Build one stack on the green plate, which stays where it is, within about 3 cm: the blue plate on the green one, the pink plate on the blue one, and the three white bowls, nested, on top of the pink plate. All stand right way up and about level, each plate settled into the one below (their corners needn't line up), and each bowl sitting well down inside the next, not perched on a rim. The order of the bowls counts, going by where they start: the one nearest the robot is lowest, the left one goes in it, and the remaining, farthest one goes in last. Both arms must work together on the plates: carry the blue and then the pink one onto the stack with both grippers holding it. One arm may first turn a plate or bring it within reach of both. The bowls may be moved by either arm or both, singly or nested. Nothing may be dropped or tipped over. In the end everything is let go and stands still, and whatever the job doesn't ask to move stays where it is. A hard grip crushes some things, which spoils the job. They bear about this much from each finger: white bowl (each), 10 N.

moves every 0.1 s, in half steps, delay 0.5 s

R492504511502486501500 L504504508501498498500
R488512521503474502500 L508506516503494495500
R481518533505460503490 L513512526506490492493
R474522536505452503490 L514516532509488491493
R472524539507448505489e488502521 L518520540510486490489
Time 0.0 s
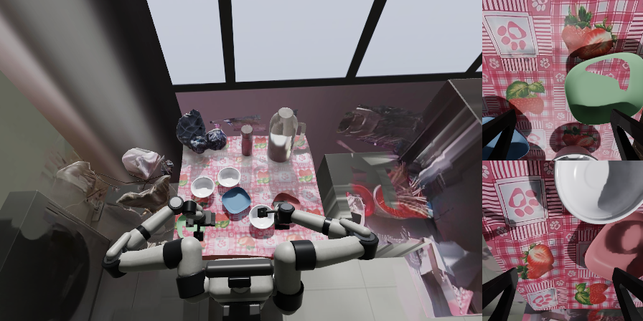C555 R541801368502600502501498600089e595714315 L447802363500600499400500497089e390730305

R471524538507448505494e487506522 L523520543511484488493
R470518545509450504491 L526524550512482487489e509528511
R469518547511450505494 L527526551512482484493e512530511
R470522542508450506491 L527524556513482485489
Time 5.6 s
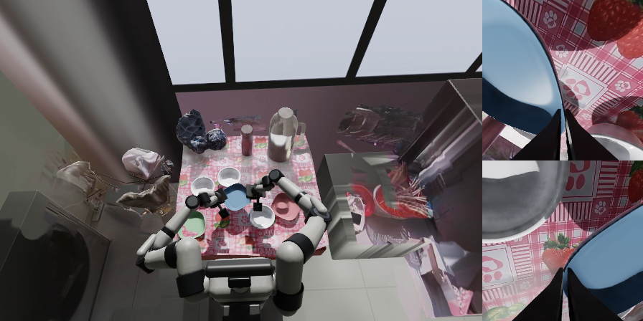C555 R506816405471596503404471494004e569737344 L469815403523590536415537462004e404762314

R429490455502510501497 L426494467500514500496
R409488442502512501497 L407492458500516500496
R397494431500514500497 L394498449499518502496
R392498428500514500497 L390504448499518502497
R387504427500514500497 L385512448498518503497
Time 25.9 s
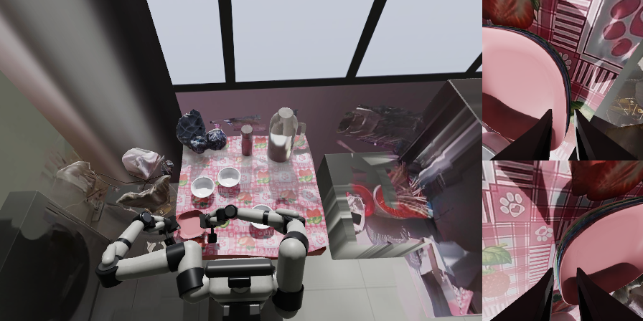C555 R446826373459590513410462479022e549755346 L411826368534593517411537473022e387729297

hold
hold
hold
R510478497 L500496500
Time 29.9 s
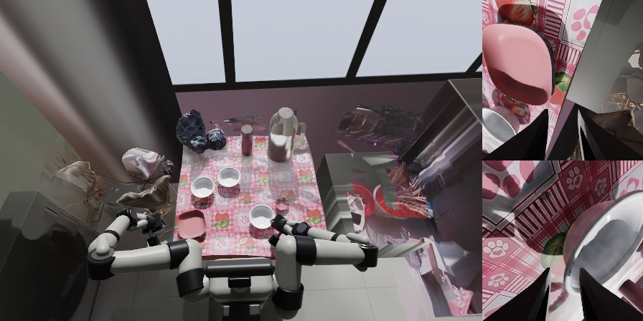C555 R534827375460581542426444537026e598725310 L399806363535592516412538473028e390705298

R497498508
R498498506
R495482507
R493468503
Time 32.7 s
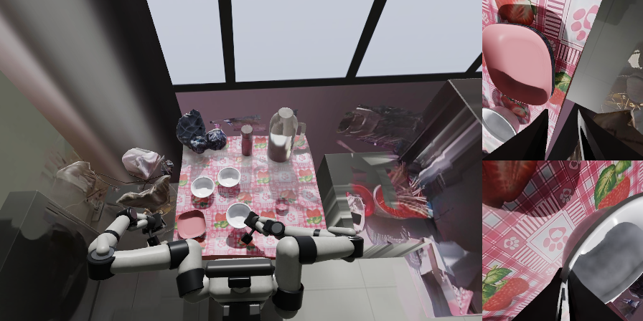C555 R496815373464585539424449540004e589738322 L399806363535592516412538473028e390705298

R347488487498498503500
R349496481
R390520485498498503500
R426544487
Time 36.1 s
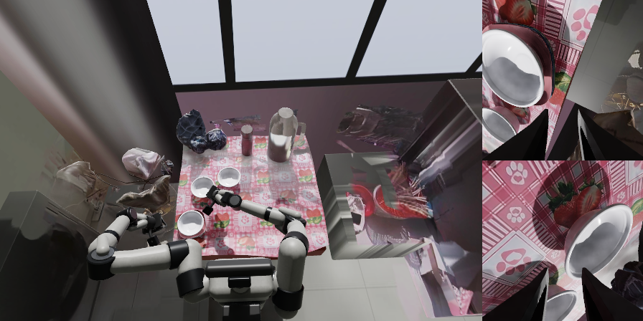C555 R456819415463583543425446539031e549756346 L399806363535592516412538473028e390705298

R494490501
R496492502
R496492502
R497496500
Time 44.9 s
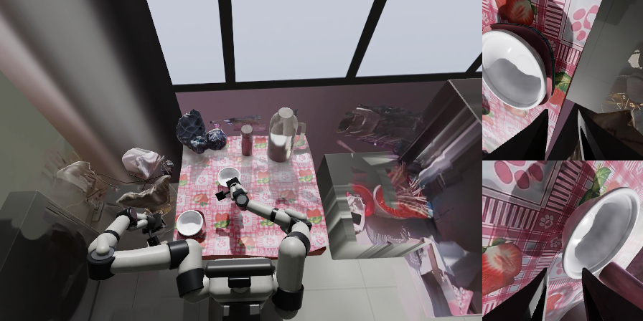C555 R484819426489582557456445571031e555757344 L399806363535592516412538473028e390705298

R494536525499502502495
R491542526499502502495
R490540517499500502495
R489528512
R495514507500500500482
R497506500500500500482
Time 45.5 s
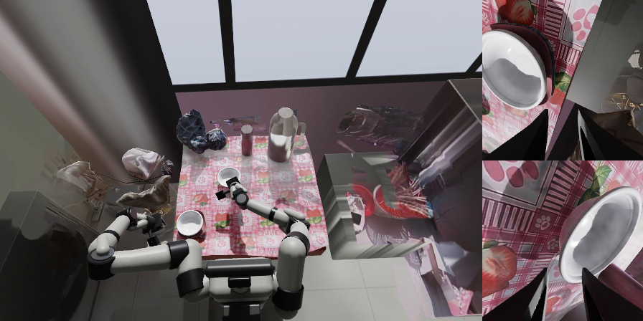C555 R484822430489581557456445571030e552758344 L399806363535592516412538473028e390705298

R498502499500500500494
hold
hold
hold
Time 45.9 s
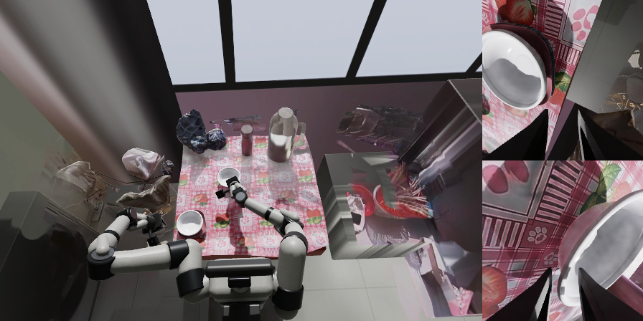C555 R482828433489582556456445571014e547760345 L399806363535592516412538473028e390705298

R497486498
R496470495
R497464493
R507468497
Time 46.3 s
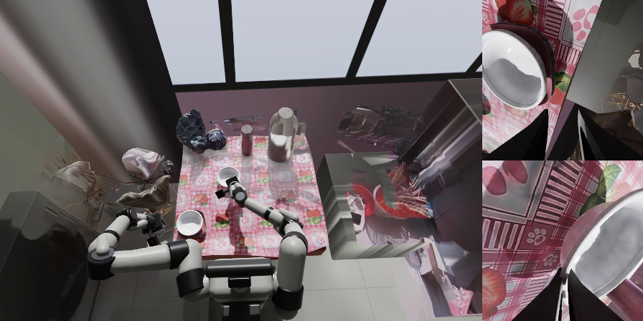C555 R482828433489582557456445571004e547760345 L399806363535592516412538473028e390705298

R511486498
R511498498
R510504497
R510504497
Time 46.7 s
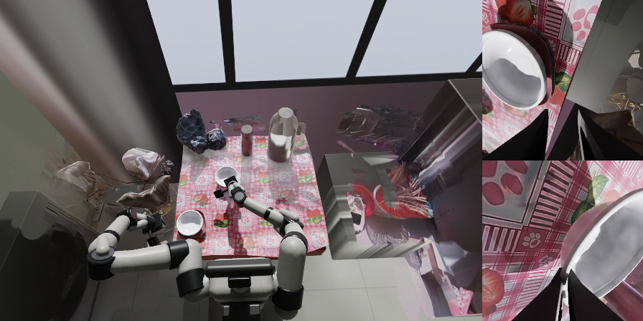C555 R479823432487581557456444570004e547760345 L399806363535592516412538473028e390705298

R507504497
R507504497
R506502499
R504500501
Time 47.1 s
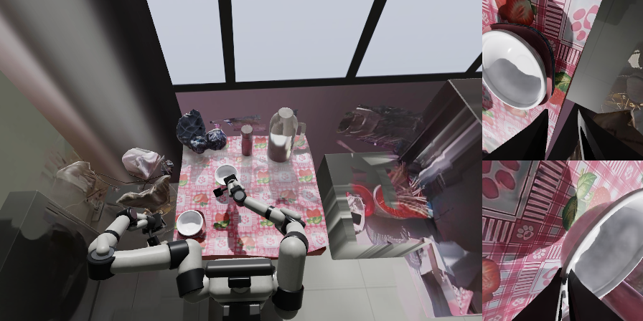C555 R480821432487581557456444570004e549758345 L399806363535592516412538473028e390705298

hold
hold
hold
hold
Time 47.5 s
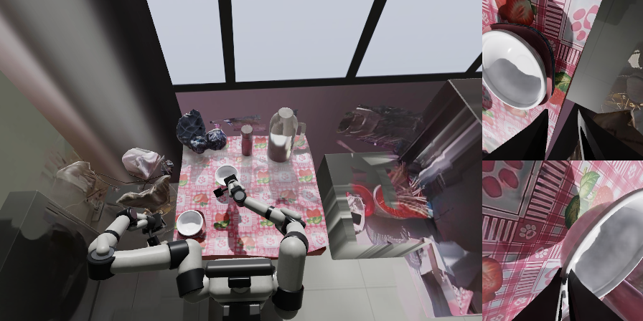C555 R481821432488582557456445571004e549758345 L399806363535592516412538473028e390705298

R488486479500496500500
R474472457498490499500
R452452429498482499500
R445438415498480499500
R436442403498476499500
R436450400498476499500
R432470395498476499500
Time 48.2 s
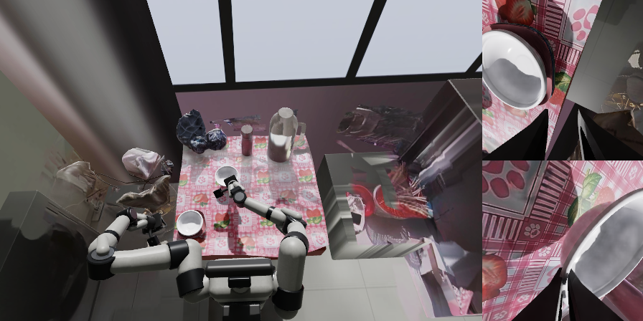C555 R479820429488582556455445570004e550757345 L399806363535592516412538473028e390705298

R428480395500474500500
R423490391497474500500
R414488387499472502500
R410488389499472502500
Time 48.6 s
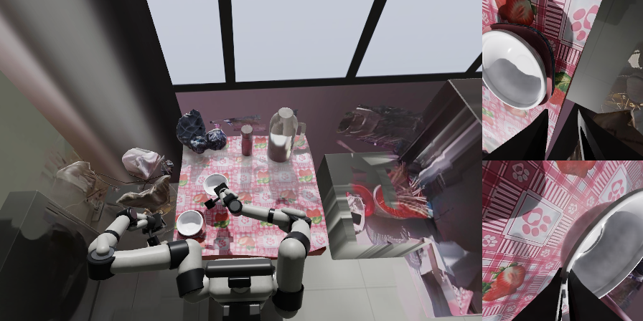C555 R465808406479584550442448563004e554753345 L399806363535592516412538473028e390705298

R411492390499474502500
R435520426500482503500e454512502
R460550457500488503500e466522493
R488556489
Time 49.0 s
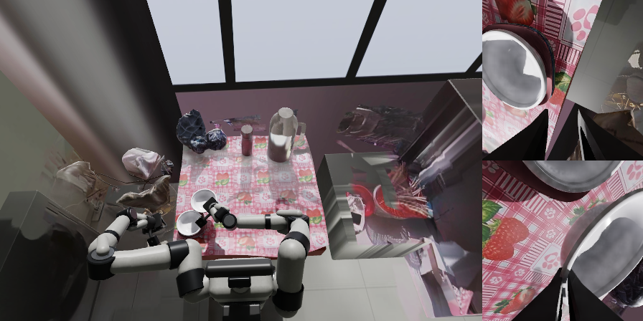C555 R452807383472585544431450552004e550752345 L399806363535592516412538473028e390705298

R493544493
R485514497499498504512
R481498499500498503512
R484492498500498503506
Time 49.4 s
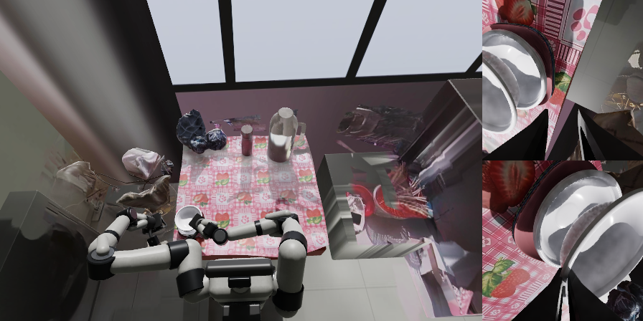C555 R439811368466585540424450542004e543754346 L399806363535592516412538473028e390705298

R487494498
R491496499
R491496499
R492496497
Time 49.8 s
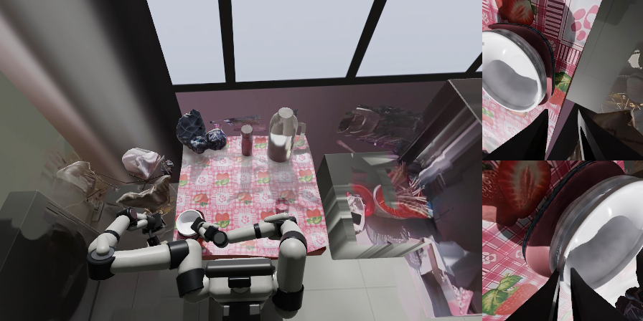C555 R440818367467586539424451543015e542757344 L399806363535592516412538473028e390705298

R491496499
R493498500
R496498499
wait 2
R507478493
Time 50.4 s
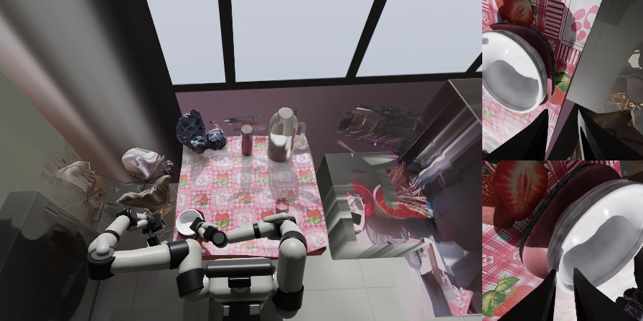C555 R439817367466586539424451543016e541757345 L399806363535592516412538473028e390705298

R516458484
R527430475501500498516
R539418473501502496516
R532428479502500497517
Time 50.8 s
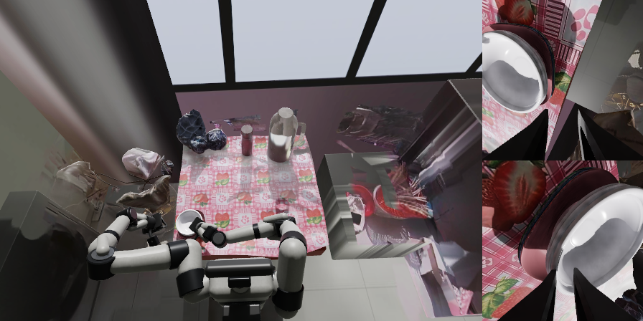C555 R438817367466586538424451542016e542757345 L399806363535592516412538473028e390705298

R525446489504500498509
R522480496501502496505
R514498500
R509504501
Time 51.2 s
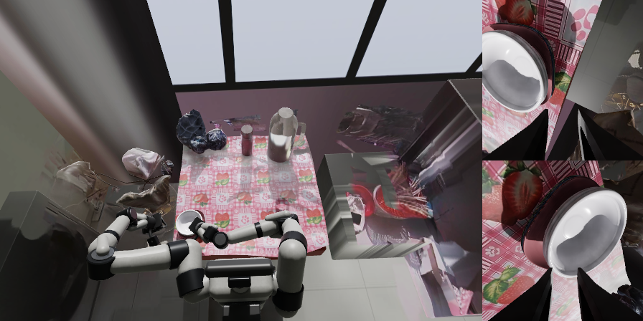C555 R441804361464586537425450543030e544752346 L399806363535592516412538473028e390705298

R509504501
R509504501
R509504501
R506504502
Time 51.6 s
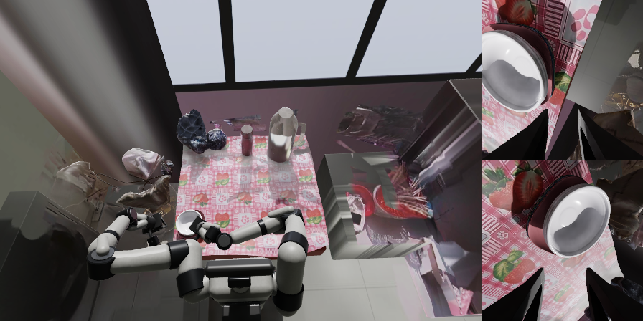C555 R443796359464585538425449542039e546747348 L399806363535592516412538473028e390705298

R504502501
hold
hold
hold
hold
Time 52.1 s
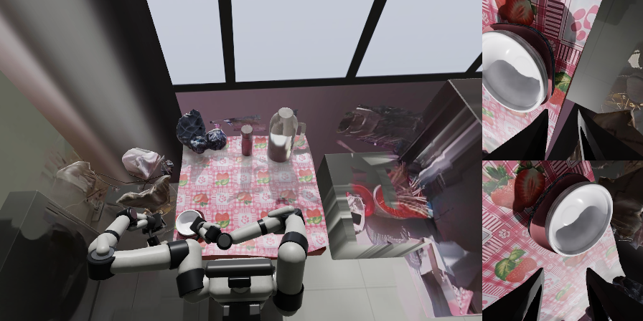C555 R444797359465586538424450542039e547747348 L399806363535592516412538473028e390705298

hold
hold
hold
hold
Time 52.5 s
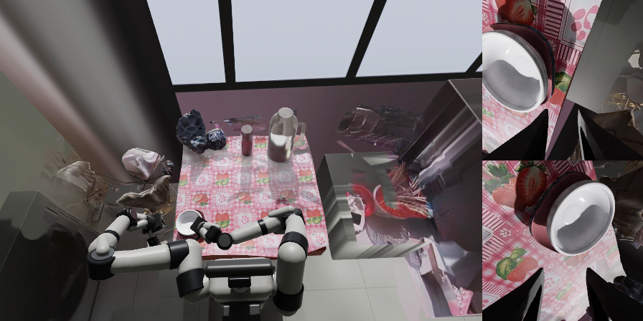C555 R444797360465586538424450542039e547746348 L399806363535592516412538473028e390705298

hold
hold
hold
hold
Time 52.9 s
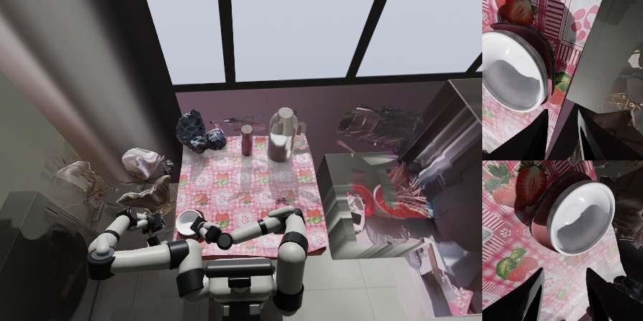C555 R444797360465586538424450542039e547746348 L399806363535592516412538473028e390705298

hold
hold
hold
hold
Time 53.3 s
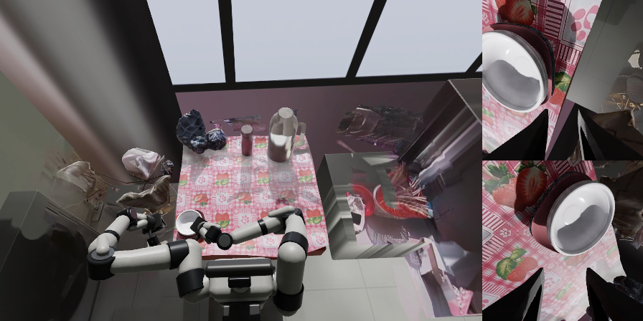C555 R444797360465586538424450542039e547746348 L399806363535592516412538473028e390705298

done
